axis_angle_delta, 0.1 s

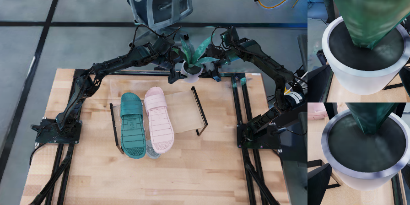R 266 -190 220, -4 77 -64, 100 4 -2, 80. L 262 -113 217, 5 -82 -57, -100 -7 1, 80. Camera -298 13 1031, 42 1 -91, 3 -100 0

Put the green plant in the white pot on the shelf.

right position: -3.3 1.2 2.9; rotation: 0.56 0.01 0.83 3.7
left position: -3.6 0.9 2.9; rotation: 0.77 0.09 0.63 3.7
